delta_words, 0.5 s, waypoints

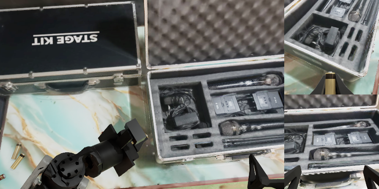R 317 524 55, -1 37 93, 100 1 1, 89. L 5 533 106, 68 59 43, 52 1 -85, 13. Camera 685, 1 92 39, 100 -1 0

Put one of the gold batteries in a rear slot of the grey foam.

R right 0 tipaway 0 L right 104 down 49 away 27 tipnear 6 cw 22 tipleft 14 close 13
